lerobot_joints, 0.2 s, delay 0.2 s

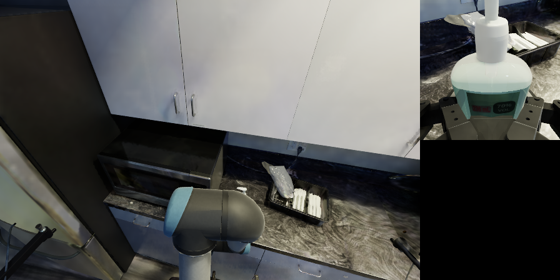R joints -181 -67 142 -218 -133 28, 468 -46 157, 56 -70 -44, -78 -63 0, 65. Camera -80 84 992, 78 5 -62, 6 -100 0
{"j1.pos": -181.3, "j2.pos": -67.1, "j3.pos": 142.4, "j4.pos": -217.8, "j5.pos": -133.3, "j6.pos": 28.0, "grip.pos": 76}

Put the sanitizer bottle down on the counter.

{"j1.pos": -179.6, "j2.pos": -57.0, "j3.pos": 145.7, "j4.pos": -228.7, "j5.pos": -138.6, "j6.pos": 32.1, "grip.pos": 29}
